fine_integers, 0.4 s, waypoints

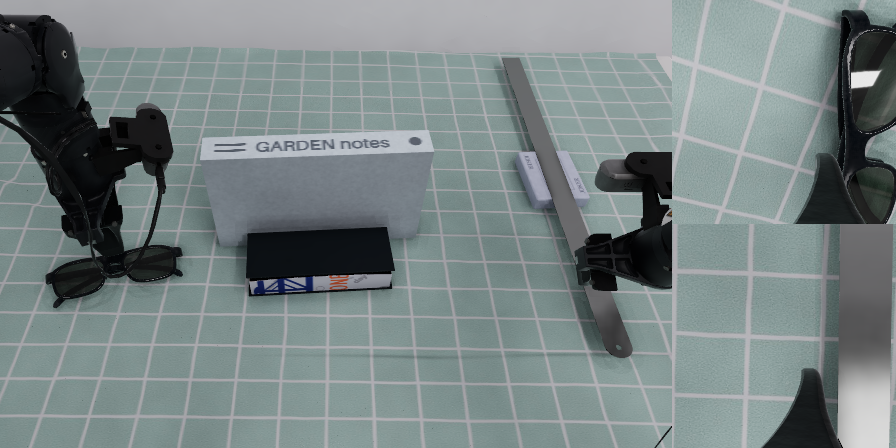R 343 -274 71, 38 1 -93, 2 -100 0, 61. L 387 270 79, 0 -3 -100, -95 -32 1, 45. Camera 12 34 552, 63 -2 -78, 0 -100 2
34311,-27433,7094,-30764,-361,-5990,6070,38712,27011,7862,25348,-18128,250,4479

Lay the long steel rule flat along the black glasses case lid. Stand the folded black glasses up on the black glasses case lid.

34410,-27615,7134,-30792,-371,-6067,6015,38178,27952,7838,25338,-18123,-250,4372
